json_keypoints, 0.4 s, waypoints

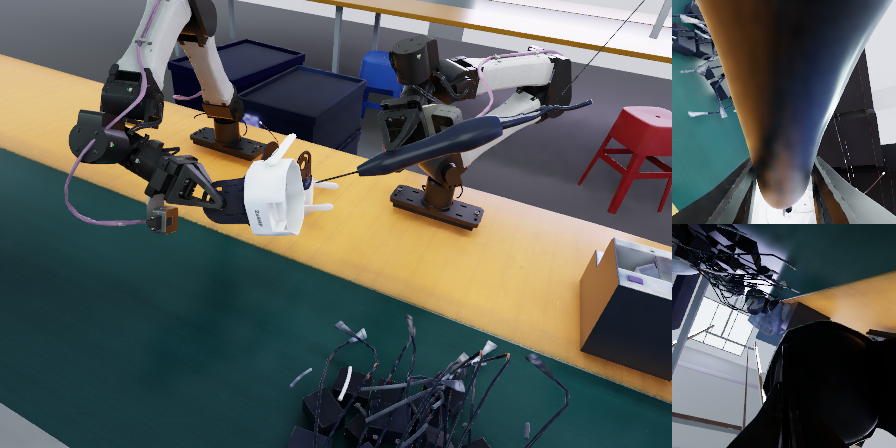R 401 7 171, -9 94 -33, -88 -23 -42, 3. L 240 238 247, 96 14 -24, 28 -32 91, 35. Camera 881 421 580, -75 -32 -58, -44 90 7
{"right": {"points": [411.6, -105.6, 210.6, 411.4, 9.8, 175.8, 391.3, 4.6, 166.2]}, "left": {"points": [124.7, 221.2, 276.2, 247.5, 229.5, 272.0, 232.2, 247.1, 222.0]}}

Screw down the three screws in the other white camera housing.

{"right": {"points": [401.9, -105.6, 216.0, 395.0, 10.7, 185.7, 377.0, 6.0, 178.2]}, "left": {"points": [127.5, 217.7, 271.1, 245.2, 232.3, 249.8, 239.4, 238.4, 231.6]}}
